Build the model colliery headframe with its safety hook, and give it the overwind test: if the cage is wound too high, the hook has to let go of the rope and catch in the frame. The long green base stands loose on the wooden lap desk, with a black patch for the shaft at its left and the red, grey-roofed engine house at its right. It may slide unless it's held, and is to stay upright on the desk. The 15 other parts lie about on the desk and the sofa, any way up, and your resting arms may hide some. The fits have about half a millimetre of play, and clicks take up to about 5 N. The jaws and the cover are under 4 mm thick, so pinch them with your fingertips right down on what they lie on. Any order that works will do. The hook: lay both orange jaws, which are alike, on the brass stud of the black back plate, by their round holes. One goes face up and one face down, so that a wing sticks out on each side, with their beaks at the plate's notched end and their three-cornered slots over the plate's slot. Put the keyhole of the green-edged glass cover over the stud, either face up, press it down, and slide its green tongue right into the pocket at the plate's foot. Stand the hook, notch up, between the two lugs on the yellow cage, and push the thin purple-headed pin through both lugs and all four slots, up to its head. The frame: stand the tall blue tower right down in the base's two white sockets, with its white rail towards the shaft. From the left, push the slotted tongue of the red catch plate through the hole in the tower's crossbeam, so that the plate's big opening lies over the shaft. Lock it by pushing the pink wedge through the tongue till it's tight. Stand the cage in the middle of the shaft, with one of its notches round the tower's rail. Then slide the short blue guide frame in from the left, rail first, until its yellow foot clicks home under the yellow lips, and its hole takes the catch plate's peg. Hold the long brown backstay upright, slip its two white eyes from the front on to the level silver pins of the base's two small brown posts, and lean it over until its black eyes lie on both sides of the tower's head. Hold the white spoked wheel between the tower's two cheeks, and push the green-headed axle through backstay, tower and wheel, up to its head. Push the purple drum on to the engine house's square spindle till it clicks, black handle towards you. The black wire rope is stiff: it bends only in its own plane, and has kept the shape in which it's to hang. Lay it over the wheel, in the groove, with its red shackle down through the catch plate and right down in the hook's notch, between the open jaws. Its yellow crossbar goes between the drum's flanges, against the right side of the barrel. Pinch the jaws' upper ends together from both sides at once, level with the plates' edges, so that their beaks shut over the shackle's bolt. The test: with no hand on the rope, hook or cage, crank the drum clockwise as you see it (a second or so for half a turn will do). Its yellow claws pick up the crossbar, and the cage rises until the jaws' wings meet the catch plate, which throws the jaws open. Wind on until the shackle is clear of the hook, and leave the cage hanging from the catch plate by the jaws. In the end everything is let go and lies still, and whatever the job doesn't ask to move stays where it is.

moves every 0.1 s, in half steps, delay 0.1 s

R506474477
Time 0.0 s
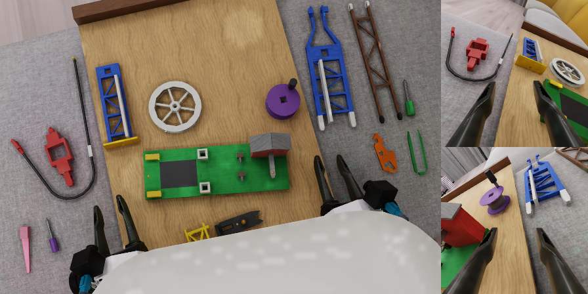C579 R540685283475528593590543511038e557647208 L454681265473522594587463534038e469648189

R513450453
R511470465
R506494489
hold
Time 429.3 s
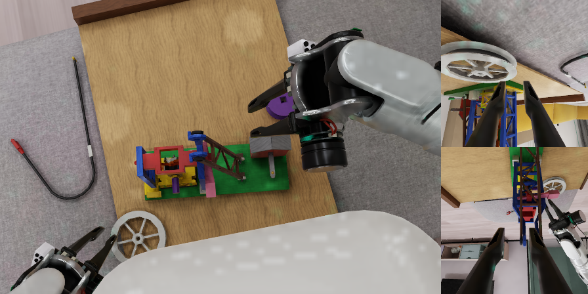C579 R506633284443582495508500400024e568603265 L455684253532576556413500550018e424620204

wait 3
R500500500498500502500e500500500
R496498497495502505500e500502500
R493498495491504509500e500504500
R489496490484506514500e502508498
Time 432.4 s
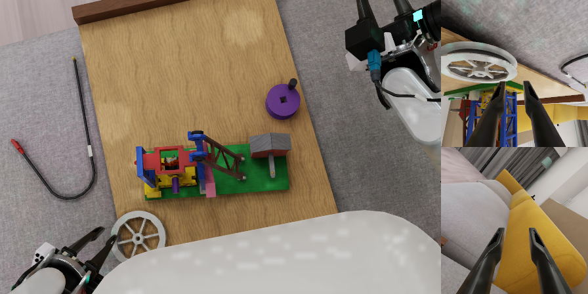C579 R545631334476495597572432514024e574625254 L455684253532577556413500550018e424620204

R597618488440544535500e509516481
R589614475442542534500e509514481
R578610463444538534500e509514481
R566604453447536532500e507512483
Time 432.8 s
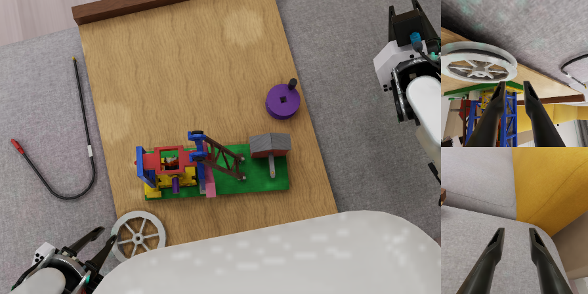C579 R564655331502535594591461512024e576628250 L455684253532577556413500550018e424620204

R557598446451534533500e507512483
R547588442455532532500e506510485
R539580441459528530500e506508485
R531568444464526527500e506508487
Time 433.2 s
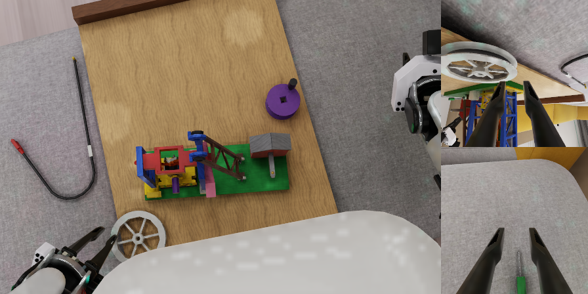C579 R575674320510567574599487499024e577631247 L455684253532577556413500550018e424620204

R524558447466524525500e504506488
R518548450470520524500e504506488
R513540455477516521500e504506488
R508534461481514517500e503504490
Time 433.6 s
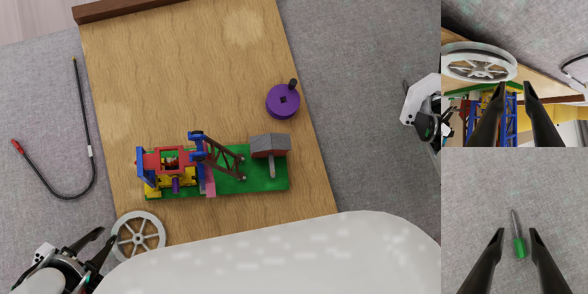C579 R579685309506583555599503484024e578632244 L455684253532577556413500550018e424620204

R505526468484512514500e503502494
R506518477489508508500e503502496
R506510487493504503500e500502498
R505506493e500500500
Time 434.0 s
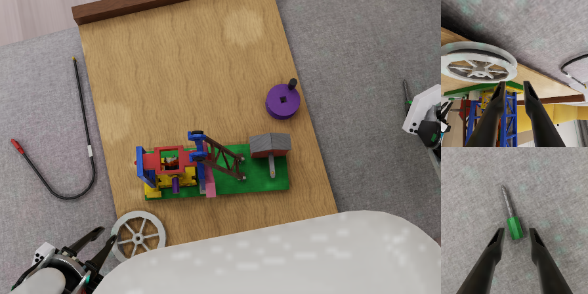C579 R580690304502588547597510476024e578632243 L455684253532577556413500550018e424620204

R503502496
hold
hold
hold
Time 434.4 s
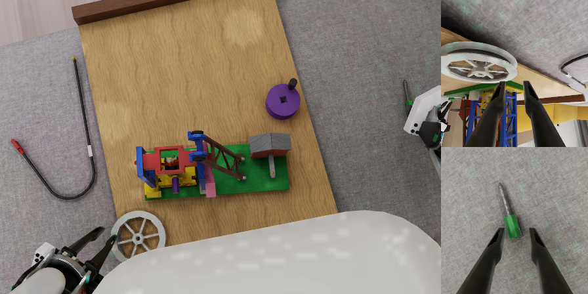C579 R580690303502588547596510476024e578632243 L455684253532577556413500550018e424620204

hold
R500500498494502499500
R498498498492504499500
R496494501492504501500
R496496499494502501500
R500500502
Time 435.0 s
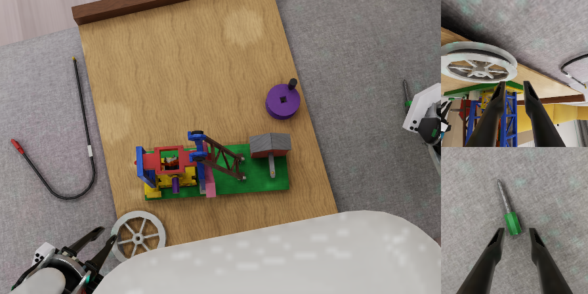C579 R580690303503591542596509473024e578632244 L455684253532577556413500550018e424620204

R500504502
R498506502498500500500
R498504502
R498504502
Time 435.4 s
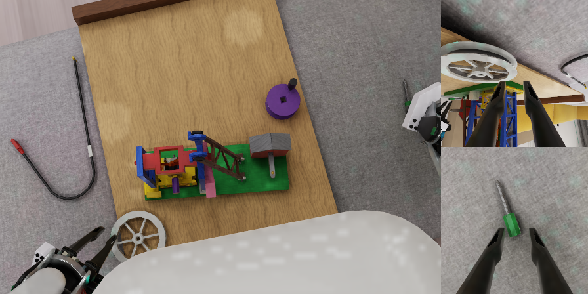C579 R580691303504591541596509473024e577632244 L455684253532577556413500550018e424620204

hold
R500502502
R500504502
R497504504
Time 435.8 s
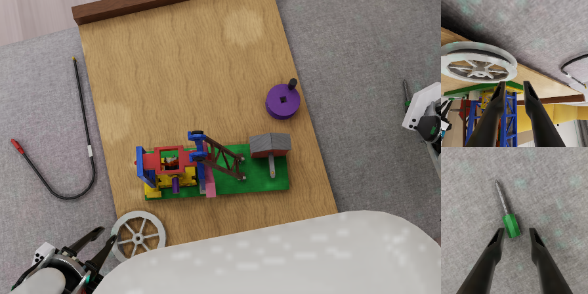C579 R580691303504591541596509473024e577632245 L455684253532577556413500550018e424620204

R497504504
R498504502
R498506502
R498504502
